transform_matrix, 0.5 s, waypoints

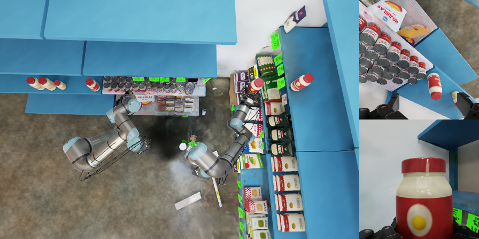R 636 -380 439, 99 -16 0, -16 -99 1, 70. L 276 481 333, 26 59 -76, -92 39 0, 87. Camera -18 -3 1656, 21 2 -98, 33 -94 5
right matrix: 0.002 -0.164 0.986 0.636 0.006 -0.986 -0.164 -0.380 1.000 0.006 -0.001 0.439; gripper: 0.070
left matrix: -0.297 -0.920 0.256 0.276 -0.704 0.392 0.592 0.481 -0.645 -0.004 -0.764 0.333; gripper: 0.087

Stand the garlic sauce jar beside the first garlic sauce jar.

right matrix: 0.001 0.235 0.972 0.568 0.006 -0.972 0.234 -0.183 1.000 0.006 -0.002 0.370; gripper: 0.030
left matrix: -0.299 -0.920 0.255 0.276 -0.703 0.393 0.593 0.481 -0.646 -0.002 -0.764 0.333
